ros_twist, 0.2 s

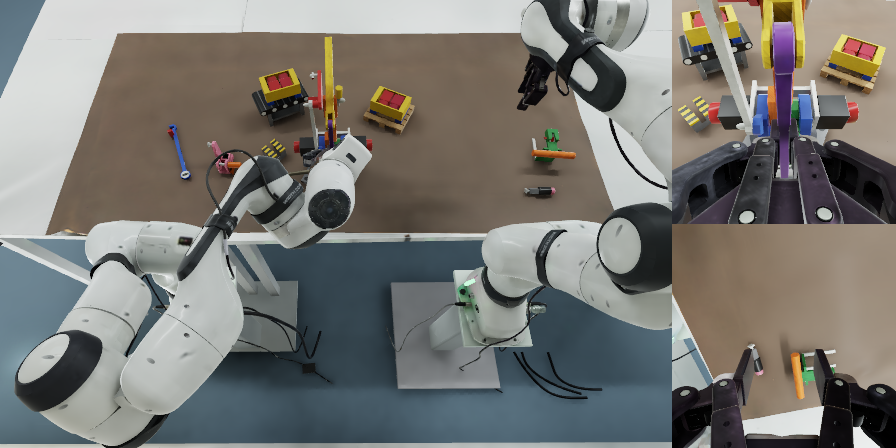R 368 -422 274, 0 0 -100, 97 -23 0, 50. L 257 35 219, 78 1 -62, 2 -100 1, 10. Camera -294 6 982, 42 2 -91, 1 -100 -2

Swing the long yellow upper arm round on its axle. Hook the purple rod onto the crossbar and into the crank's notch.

right_twist: {linear: {x: 0.000, y: 0.000, z: 0.000}, angular: {x: 0.00, y: 0.00, z: 0.00}}
right_gripper: {position: 0.051}
left_twist: {linear: {x: 0.000, y: 0.000, z: 0.000}, angular: {x: 0.00, y: 0.00, z: 0.00}}
left_gripper: {position: 0.000}
